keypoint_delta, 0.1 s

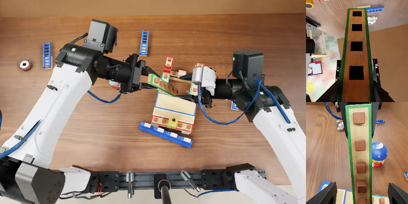R 86 530 214, -90 40 19, 15 -13 98, 56. L 9 506 222, 87 49 -5, 15 -17 97, 31. Camera 780, 0 95 30, 100 0 0

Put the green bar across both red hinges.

R500500500501500504500501495 L501508505501495461510483521
